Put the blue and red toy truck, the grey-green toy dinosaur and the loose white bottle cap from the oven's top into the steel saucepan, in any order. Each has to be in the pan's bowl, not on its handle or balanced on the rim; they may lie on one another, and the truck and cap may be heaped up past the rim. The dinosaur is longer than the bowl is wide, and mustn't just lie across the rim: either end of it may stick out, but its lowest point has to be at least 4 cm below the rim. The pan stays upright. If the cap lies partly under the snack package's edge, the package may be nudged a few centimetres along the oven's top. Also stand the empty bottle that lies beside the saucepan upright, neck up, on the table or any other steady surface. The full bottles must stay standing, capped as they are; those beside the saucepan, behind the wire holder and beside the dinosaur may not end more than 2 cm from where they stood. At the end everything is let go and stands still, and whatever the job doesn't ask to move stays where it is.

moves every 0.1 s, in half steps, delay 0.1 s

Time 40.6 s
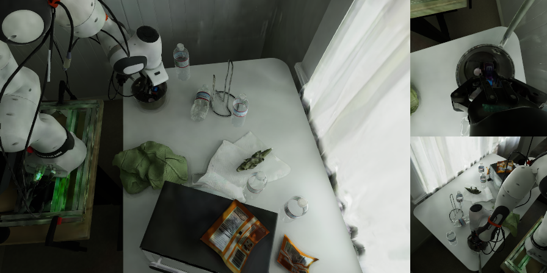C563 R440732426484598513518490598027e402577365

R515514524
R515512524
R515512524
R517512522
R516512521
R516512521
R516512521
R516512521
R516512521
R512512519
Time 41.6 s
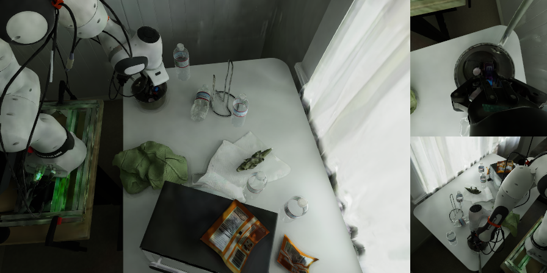C563 R441733426484598513519490598027e403578366

R508508515
R505506509
R504502505
hold
hold
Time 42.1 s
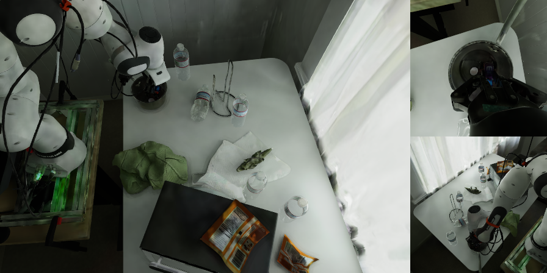C563 R442735429485598514520490597027e406580366

hold
hold
hold
hold
hold
R500498500500500500514
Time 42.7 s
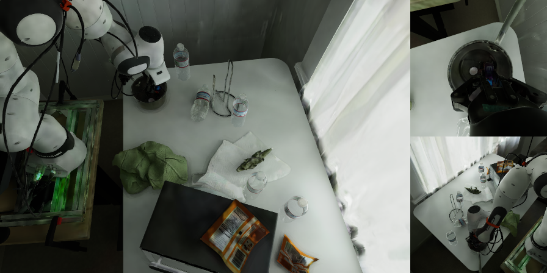C563 R442734429485598514520490597027e406580367

R500498500500500500513
R499498498500500500513
R499498498500500500506
hold
hold
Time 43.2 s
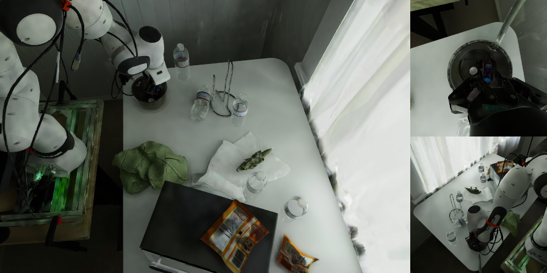C563 R442734429485598514520489597040e405580367

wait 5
R499490498
R500482497
R503456492
R507434486498498501500
R522414465498492504500
R540400446498486504500
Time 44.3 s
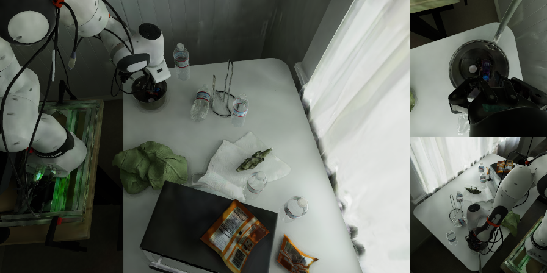C563 R444730428486598513520490597040e402578365

R554410434498482504500
R557426431498480504500
R554442431498478504500
R537464449500482506500
R543474449500478506505
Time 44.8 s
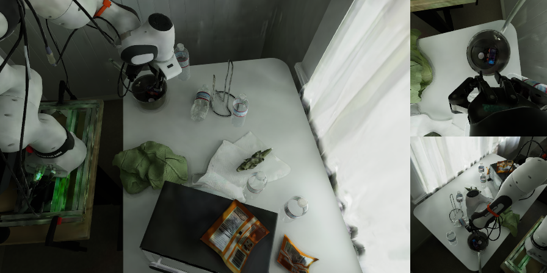C563 R454716417485598510512491599040e392573361

R550480445498472507505
R562480437495468507500
R551486449498474507500
R557494453497472508506
R560500450498468510506
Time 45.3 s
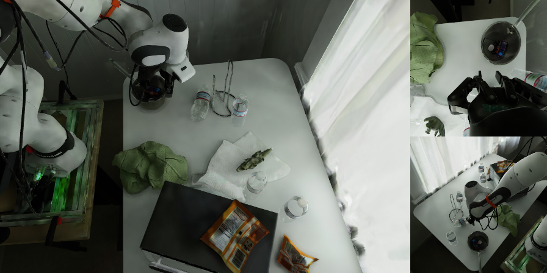C563 R464712407483598506499494600046e394573359

R569502445496464511500
R560504456498470510500
R564506454498468510506
R567506452498466510506
R573504444496464511505
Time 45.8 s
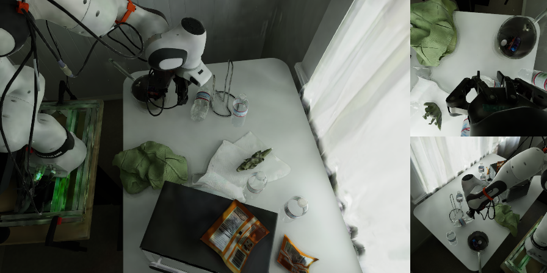C563 R475711398481598500482497598055e401576357

R561504454498470510500
R564504452498470510506
R567504449498466510506
R575502442496462511505
R563502453498470510500
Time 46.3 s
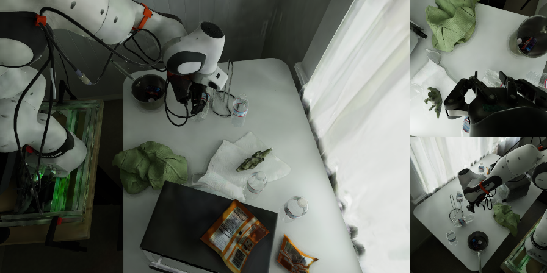C563 R487711388479597493465499594064e409579355

R565504453498470510505
R569504448498468510506
R576502441496464511505
R564502452498470510500
R567506452498470510505
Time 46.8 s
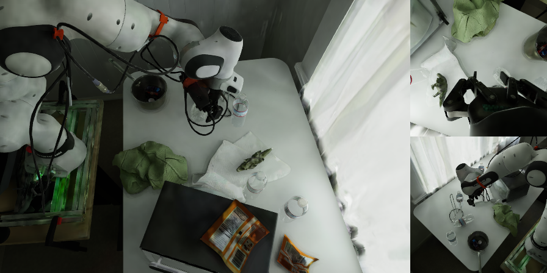C563 R499710378479597486449501586069e416584353

R570508449498470510505
R579506444497468508500
R565506453499474508500
R569512455499480508500
R575516455499482508500
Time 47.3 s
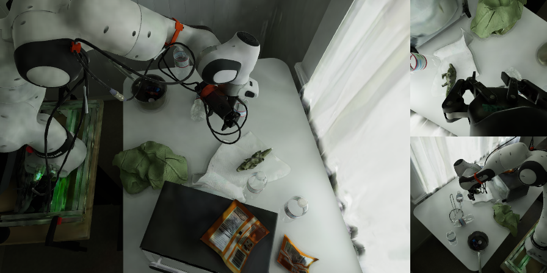C563 R511710370480596480436502577074e423590352

R584518450499482508500
R569518460499486508500
R573522462501490507500
R579526463501492507500
R589526459500494506500
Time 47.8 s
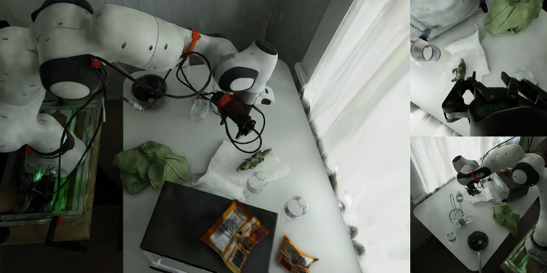C563 R523713362480595478431502573074e431598351

R574524466500494506500
R577528467500496506500
R579530465500494506500
R582530466500494506500
R573528468501494504500
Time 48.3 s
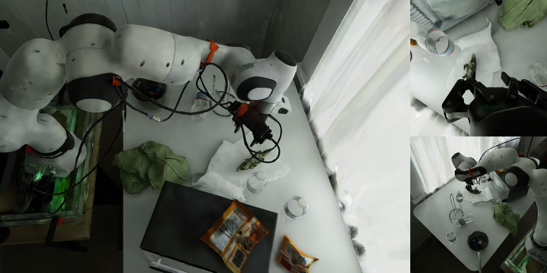C563 R536716356479595478431502572074e439610350

R563530471501496504500
R551530476501496504500
R542526479500494506500
R535524482500494506500
R531520484501494504500
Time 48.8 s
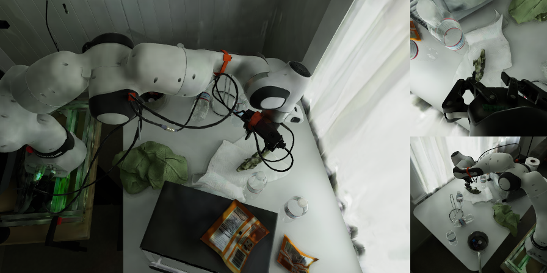C563 R545721351479595478431501572074e445622350

R526518485500494503500
R518512487500494503500
R512512487500496503500
R508514488500496506500
R507518486500494506500
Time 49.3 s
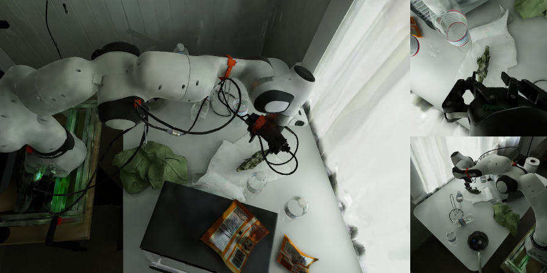C563 R549724350479595479431501572074e447629351

R505516488500494506500
R505512490500494503500
R503506492500494503500
R502502493500494503500
R502502493500494503500
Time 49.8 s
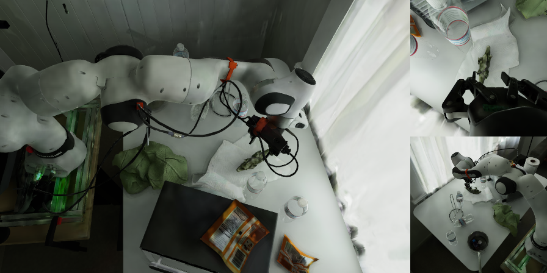C563 R549725349479595479431501572074e448632351

R501502492500494503500
R501502492500494503500
R501502492500494503500
R501502492500494503500
R501502492500494503500
R501502492
R500502494
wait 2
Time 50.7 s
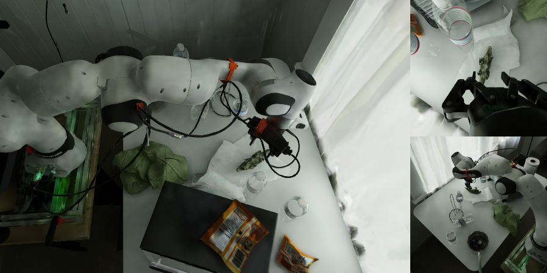C563 R549725348479595478429500571074e448632351

hold
hold
hold
hold
hold
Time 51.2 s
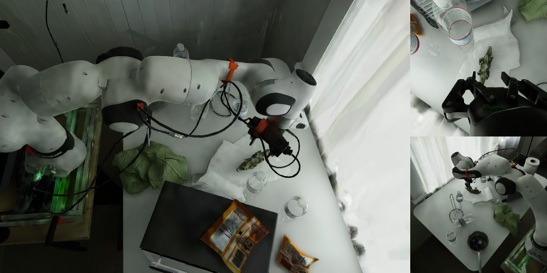C563 R549726348478595478429500571074e448633351

R499512498
R497524497
R492550491
R491572487
R490582485
R487586482
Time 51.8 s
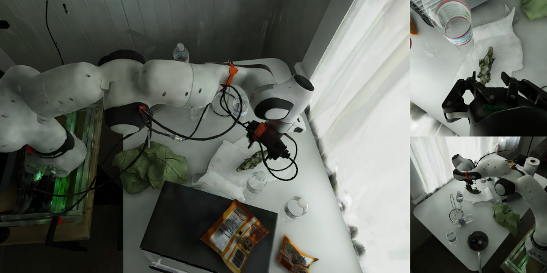C563 R548732347477595477429500570074e449635351

R487572485
R487556488
R491534492
R495520497
R496510498502504496460
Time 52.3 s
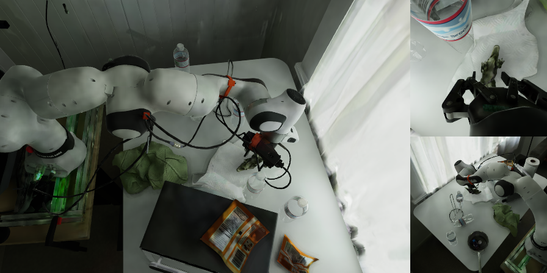C563 R546744344477594477428499570074e450639350

R497506500502504496460
R497506500502504496460
R497506503502504496460
R497506503502504496460
R497506503502504496460
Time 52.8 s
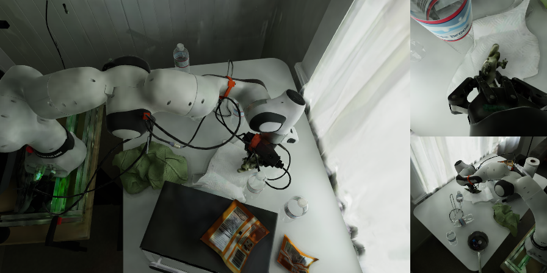C563 R546744344477594477428499570043e450639350

R497506503502504496460
R497506503502504496460
R496504501
R493504501
R491504502
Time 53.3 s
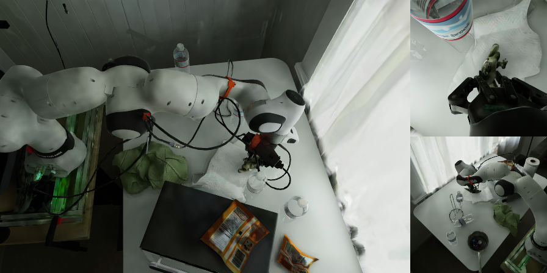C563 R547744344478595477429501570042e450639349

R490504504
R490486504
R490470504
R490434504
R490400504
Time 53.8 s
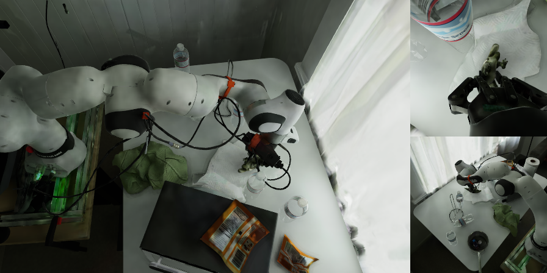C563 R547743344479595477429501571042e449637349

R487396503
R479404503502502506490
R474438507504500507490
R473468508504500507490
R473488508505500509490
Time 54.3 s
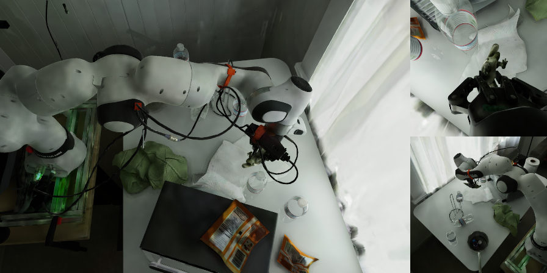C563 R549728343481595476429504571042e448629349

R474496510505500509490
R477494507505500509490
R480492507505500506490
R481490509505500506490
R481490509505500506490
R482490510505500506490
R482490510505500506490
R482490510505500506490
R482490510505500506490
R482488510505500506490
R484488509505500506490
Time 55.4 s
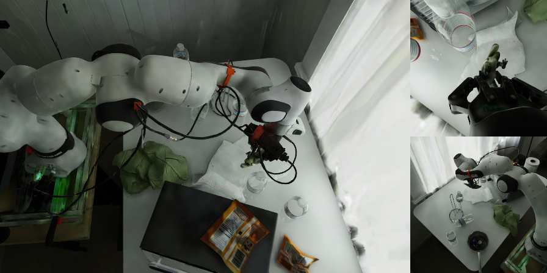C563 R547728344480595476429503571042e447628349

R488490505
R490494504
R491496502
R493496504
R493496504
R493496504
R493496504
R493496504
R493496504
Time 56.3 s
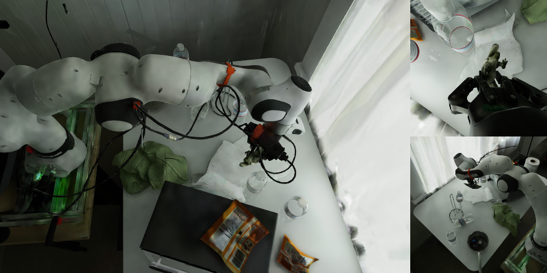C563 R547728344479595477430501571042e447627349

R494496502
R496496501
hold
hold
hold
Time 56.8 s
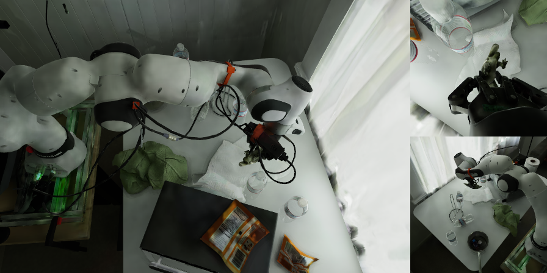C563 R546727344478595478429500571042e447626349

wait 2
R491498505500502497490
R482496510499504496490
R461490526502510490490
R442484537502516485490
R446486532501514486490
R431480534500516484490
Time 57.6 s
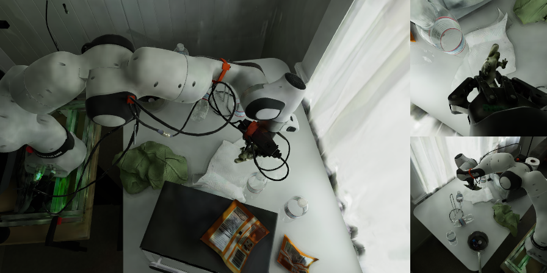C563 R541726348479596480431500572042e444619348

R424480538501518483490
R415480543501522480490
R431482531501518483490
R430480532501518483490
R428480537503518482490
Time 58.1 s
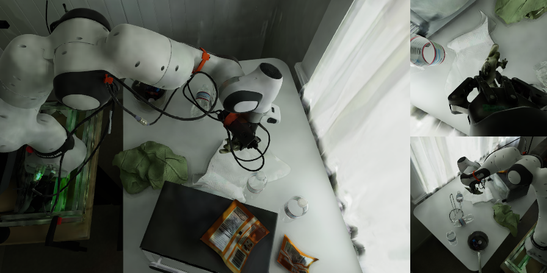C563 R529723355485597482438504578042e434602348

R424480543503520479490
R441482533503516482490
R440480537503518482490
R439478543503520479490
R434478552503522476490
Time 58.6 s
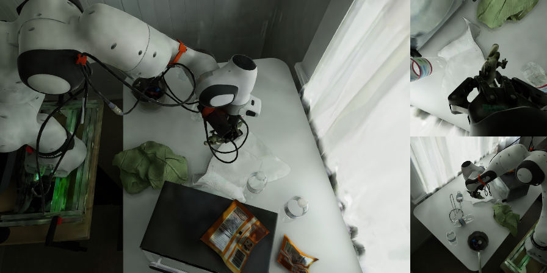C563 R516721362491598485445508583042e424591350

R452482542501518480490
R450480546503518479490
R450478552504520478490
R442478559504522475490
R459480547504518480490
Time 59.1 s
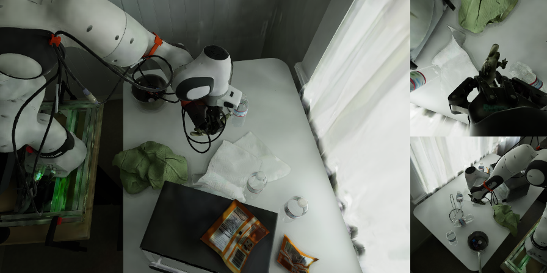C563 R504719370499599487456511589042e413582352

R456478550503518479490
R456476552503520476490
R449476561503522473490
R464480547501516477490
R461478550503516476490
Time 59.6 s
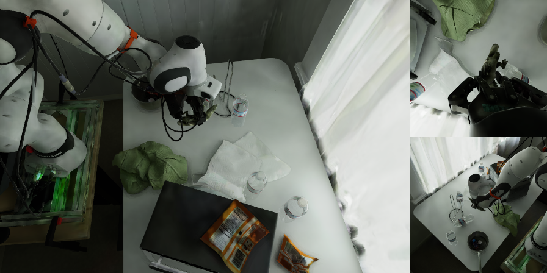C563 R492717379508599488468513594042e403577355

R461476553504518475490
R452474561506520473490
R464476550504516478490
R463474554504516478490
R461474558506518476490
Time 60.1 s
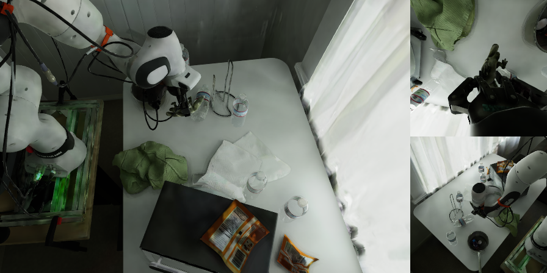C563 R481715387517598488479515597042e393573356

R453474568506520473490
R467476556506514479490
R462474557506514479490
R461472561507516478490
R453472571509520474490
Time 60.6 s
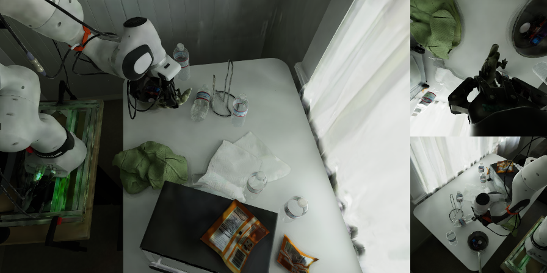C563 R471713395525596486491516598042e384571357

R466476562508514479490
R462476563508514479490
R460476564507516478490
R453478571507516478490
R446486574506516479490
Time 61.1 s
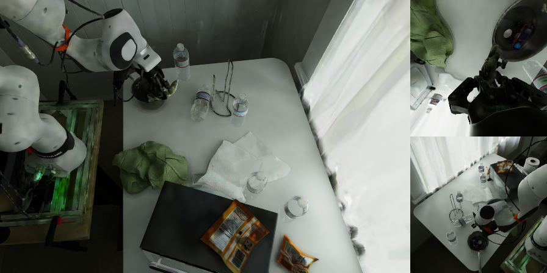C563 R460711404534593486503514599042e376570359

R444494573504514480490
R458498564504510483490
R465518557505506488490
R470534553505504490490
R483532544503502495490
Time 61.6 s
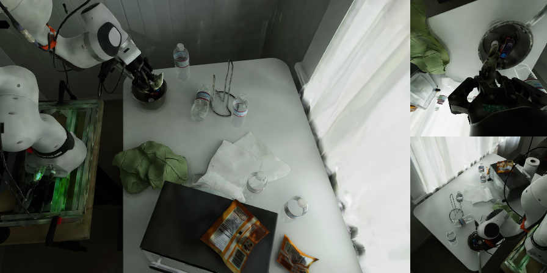C563 R448712413541590484511512599042e372570361

R489544542
R496548541
R500550543506500500490
R507540544506502500490
R511536546508502501490
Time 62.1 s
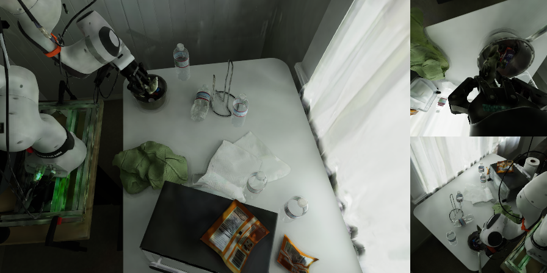C563 R442720413542589483512513598042e379571363

R514532546507500499490
R514530543506500500490
R513528542
R514528541506500500490
R513524539507500499490
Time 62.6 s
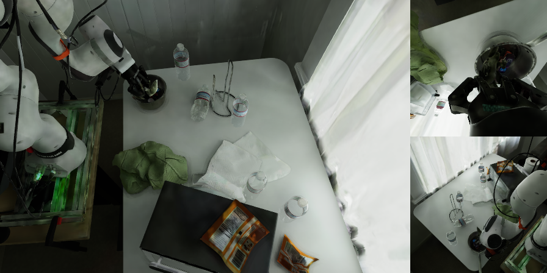C563 R442725414542589483512513598042e386572365

R513524539507500499490
R513524536506502500490
R515520538
R516516536
R516512536506500500490
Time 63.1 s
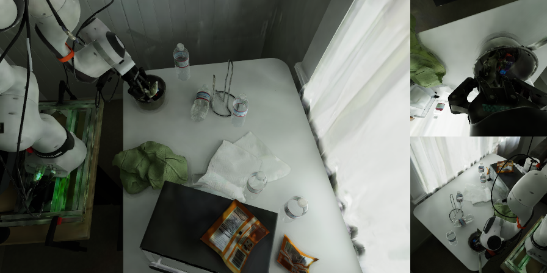C563 R441728414542589483512513598042e390573366

R516508536507500499490
R518506535506500498490
R518506535506500498490
R518506535506500498490
R518506535507500499490
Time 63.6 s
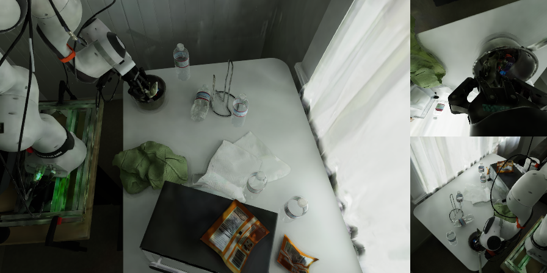C563 R441728414542589483512513598042e391574366

R518506535507500499490
R518506535507500499490
R518506535507500499490
R518506535
R518506535
R518504535
R515506532
R508506525
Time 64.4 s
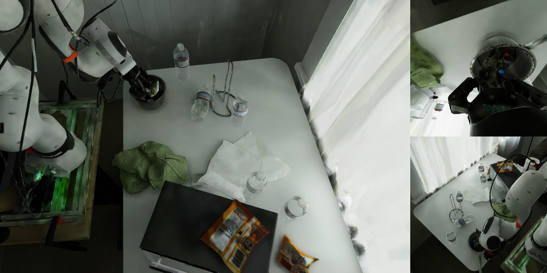C563 R442729416542589484512511599042e392574366

R505504517
R505502514
R506500513
R506498513
R506498513
R505498514
R505498514
R505500514
R505500514
R505500514
R505498514
R506498513502498499514
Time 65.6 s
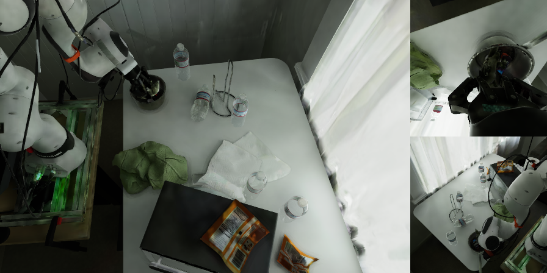C563 R442729417542590485513511599042e394575367

R505500512502498499513
R502500509500500500513
R502500509500500500507
R502500509
R501500507
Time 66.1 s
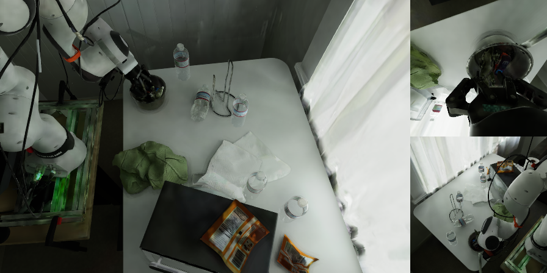C563 R443729418542589485512510599055e394575367

R501500507
R501500507
R501500507
R501500507
R500500506
R498492504
R494484502
R487462503
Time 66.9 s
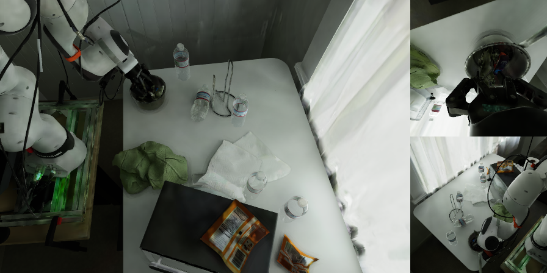C563 R443729419542590486512510599055e393575367

R483438505
R484410506499500498500
R487392501499504496500
R510392494499512496500
R533398487498522494500
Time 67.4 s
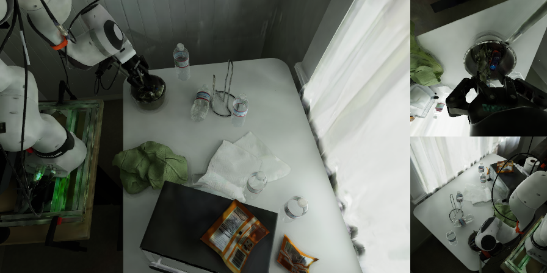C563 R441719423539591484517510598055e384572365

R556416482497530497500
R573432486497536500500
R566454493497532503500
R572466500497534505500
R576474505498538507500
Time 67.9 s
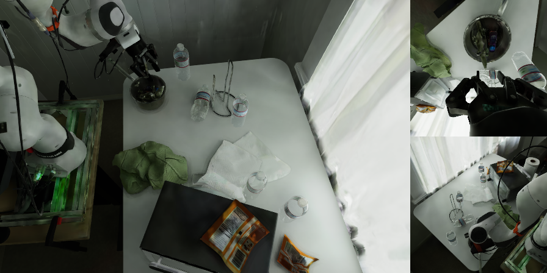C563 R452705421538589475537510592055e376570363

R563484508499532508500
R571496517499538508500
R575504522501542507500
R564508524501536507500
R570516529501538507500
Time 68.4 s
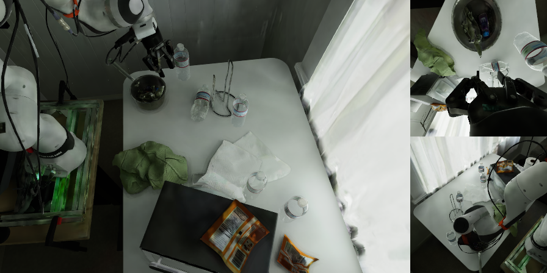C563 R464701422530589466556513582055e387573365

R577520530501542507500
R569518530502538506500
R577522533502540506500
R580522536500542506500
R569516536500536506500
